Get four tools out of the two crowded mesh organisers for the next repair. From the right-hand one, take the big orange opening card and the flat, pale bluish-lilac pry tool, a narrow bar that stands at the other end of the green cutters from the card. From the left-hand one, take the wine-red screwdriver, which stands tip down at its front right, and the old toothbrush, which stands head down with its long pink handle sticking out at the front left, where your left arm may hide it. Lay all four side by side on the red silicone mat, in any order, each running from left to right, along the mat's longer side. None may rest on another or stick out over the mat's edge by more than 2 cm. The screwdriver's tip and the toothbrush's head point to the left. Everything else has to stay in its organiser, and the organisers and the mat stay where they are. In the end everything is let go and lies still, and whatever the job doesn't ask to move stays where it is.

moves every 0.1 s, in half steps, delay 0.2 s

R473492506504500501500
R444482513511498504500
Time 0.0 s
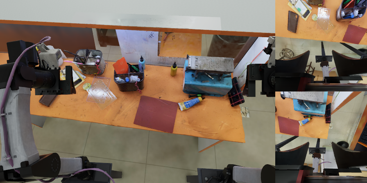C562 R587635317501588548600500498087 L411636324504590544600497497087

R422474516515500505500
R417468515519502504500
R424464510519506504500
R427464511521508501487
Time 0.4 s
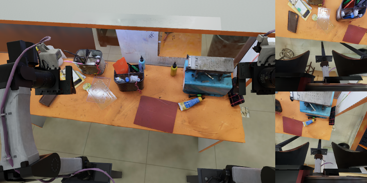C562 R575634321497586551600502503087 L411636324504590544600497497087

R428464515520510499486
R424464518522512497492
R454466515518512498500
R455472525519514495490
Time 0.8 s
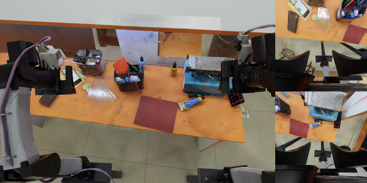C562 R561632322496583556600501505074 L411636324504590544600497497087

R449478535521514491490
R429482539522510491493
R456482531519512493500
R458484530521512493489
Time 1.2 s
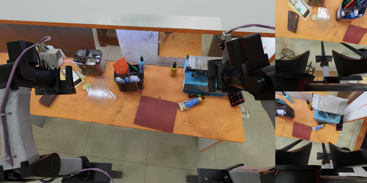C562 R550631325500579561600497504064 L411636324504590544600497497087

R451486536522512491490
R433494540524508488494
R454496531519508492500
R458498530519510493489
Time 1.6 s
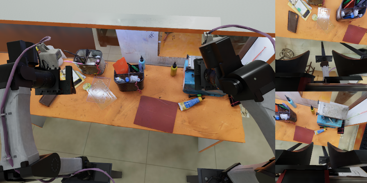C562 R540633330505575566600491503053 L411636324504590544600497497087

R453502529519508495489
R436518534519506493494
R456520523511506493500
R460528522509506494490
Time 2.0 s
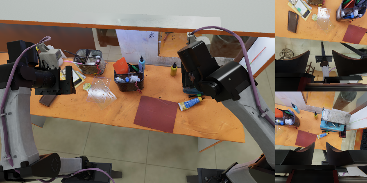C562 R531634335506568573599489501043 L411636324504590544600497497087

R453530526514506497490
R439538529514504497494
R457534518509504494500
R459536520507504496500
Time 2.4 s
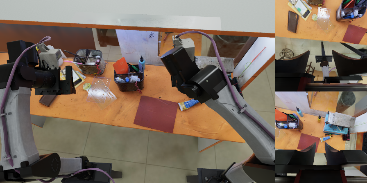C562 R521639339507564577599488501033 L411636324504590544600497497087

R455534525511504502500
R441542530511502502500
R459540518506502499500
R460542522506502501500
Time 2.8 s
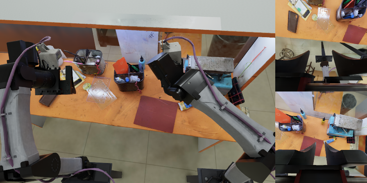C562 R513645343506561579599489501033 L411636324504590544600497497087

R453538529509502504500
R443544536510500506500
R460542522
R461540526503500503500
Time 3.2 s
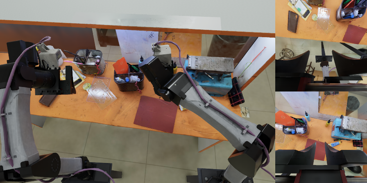C562 R505651348503557582600493501033 L411636324504590544600497497087

R453532538508502506500
R442534549509500510500
R455524537506500507500
R453504544511502510500
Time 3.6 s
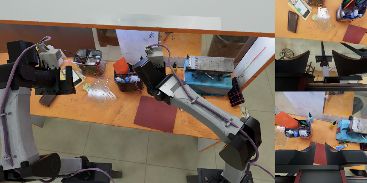C562 R498660353502556583600494501033 L411636324504590544600497497087

R444486558516502515500
R436486570518504516500
R459494551512504509500
R465500553514506505500
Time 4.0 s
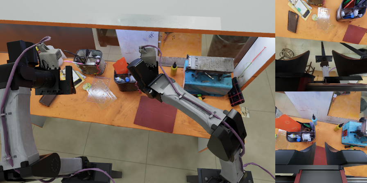C562 R491664361500553585600498501033 L411636324504590544600497497087

R467490559515508505500
R466486564517510504500
R472490556515510503500
R486488536513508501500
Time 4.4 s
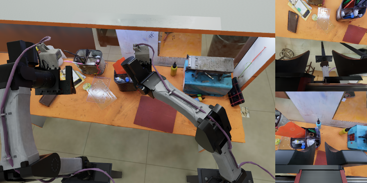C562 R484667369500550587600500500033 L411636324504590544600497497087

R493488530510508500500
R497486530510508500500
R497490531510508500500
R501498529508508498500
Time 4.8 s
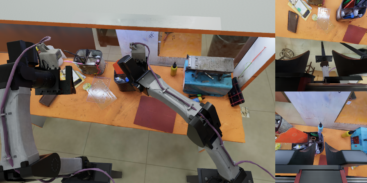C562 R481668373502547588600501497033 L411636324504590544600497497087

R501498529508506498500
R503494528508506498500
R504492528508506498500
R504488528510508498500
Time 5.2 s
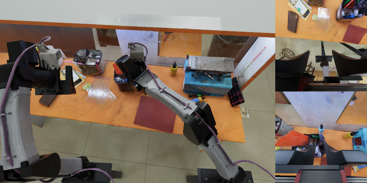C562 R480671375504546589600500496033 L411636324504590544600497497087

R507488523508506498500
R508486519506506499500
R508484517506506499500
R508484517506506501500
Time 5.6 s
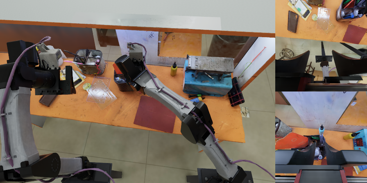C562 R479672377505545589600499495033 L411636324504590544600497497087

R510486514506504499500
R509488512506504499500
R509488510
R504490509
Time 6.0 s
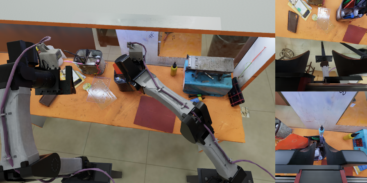C562 R480671378506544590600499494033 L411636324504590544600497497087

R501494504
R499496502
hold
hold
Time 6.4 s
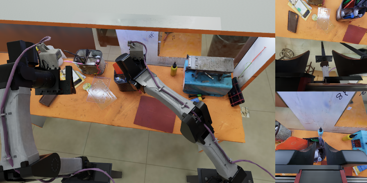C562 R480670379507542590600499493033 L411636324504590544600497497087

hold
R498514511
R499524521
R503528520
R503530520
R500522516
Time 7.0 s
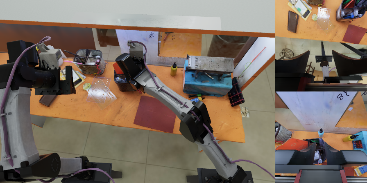C562 R481672381508541591600499492033 L411636324504590544600497497087

R495518514
R495516512
R494512508
R494512508
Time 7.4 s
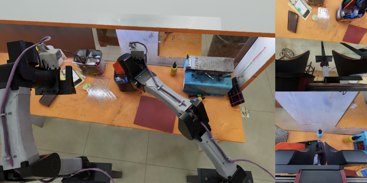C562 R481676384509541591600498491033 L411636324504590544600497497087

R492512510497496503500
R493516512497496503500
R495516505497496503500
R496514501494496501500
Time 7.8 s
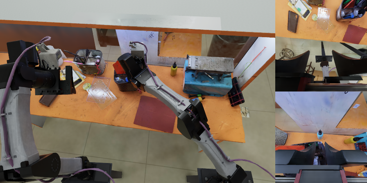C562 R481676386509540591600499491033 L411636324504590544600497497087

R495510497496496501500
R493510497496496501500
R493510496496496501500
R493510496496496501500
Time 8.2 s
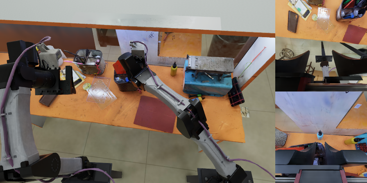C562 R481677387509541591600499491033 L411636324504590544600497497087

R495510495
R497510497
R499508496
R500508498
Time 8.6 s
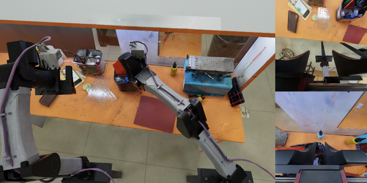C562 R481677386507541591600500492033 L411636324504590544600497497087

R501508498
R501506498
R501506498
R501506498
R501506498
R501506498
hold
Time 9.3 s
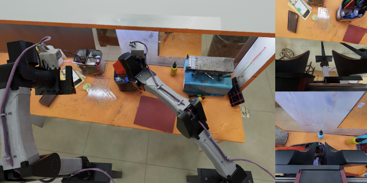C562 R481678386507542590600499493033 L411636324504590544600497497087

hold
hold
hold
R500498500500500502468
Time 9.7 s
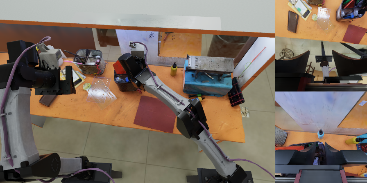C562 R481679386507542590600499493033 L411636324504590544600497497087

R500498500500500502468
R500494500500500502485
R500494500500500502489
R498494500500500502489
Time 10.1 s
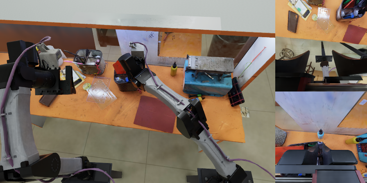C562 R481679386507543590600499493012 L411636324504590544600497497087

R500494500500500502489
R498482499504500501490
R497470495506500501490
R495452489512500499490
R496432484518500500490
R498408476526500498490
R497384468532500495490
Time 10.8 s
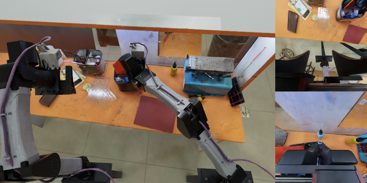C562 R481679386507540591600500492013 L411636324504590544600497497087

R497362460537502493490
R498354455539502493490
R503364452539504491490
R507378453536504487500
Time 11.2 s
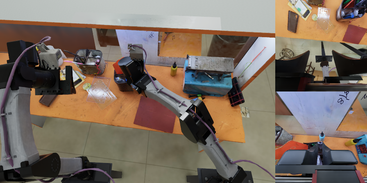C562 R478667382505524597600503494000 L411636324504590544600497497087

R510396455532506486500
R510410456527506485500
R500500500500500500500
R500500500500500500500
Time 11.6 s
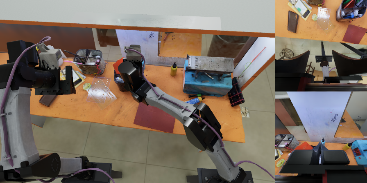C562 R477653377506505600600504494000 L411636324504590544600497497087

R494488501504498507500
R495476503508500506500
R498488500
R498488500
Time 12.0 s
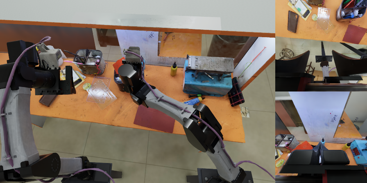C562 R477654376506506600600503494000 L411636324504590544600497497087

R495496503494498501514
R494502508485496499507
R493498512480494503516
R488488519480492511509
R489498523478492513518
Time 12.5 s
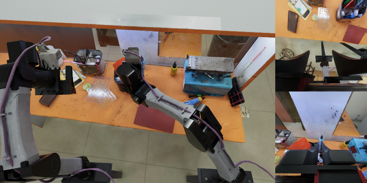C562 R478658375506516599600496495010 L411636324504590544600497497087

R485510524477492514510
R485520522474492512506
R484522520474490512500
R484518520485492514500
